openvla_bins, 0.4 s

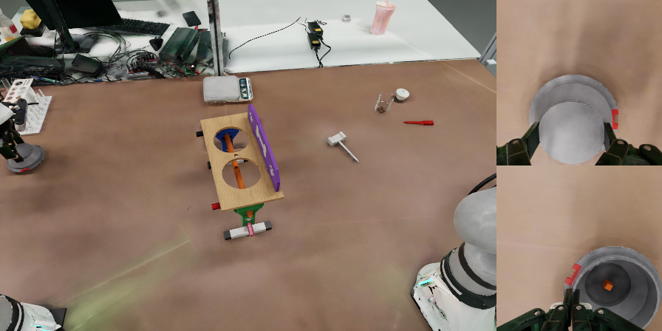R 887 9 1009, 0 62 78, 24 76 -61, 4. L -764 -45 1066, 0 62 78, 34 74 -58, 72. Camera 857, 0 -62 -79

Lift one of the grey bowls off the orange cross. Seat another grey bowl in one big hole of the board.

128 128 128 128 128 128 0 128 128 128 128 128 128 93
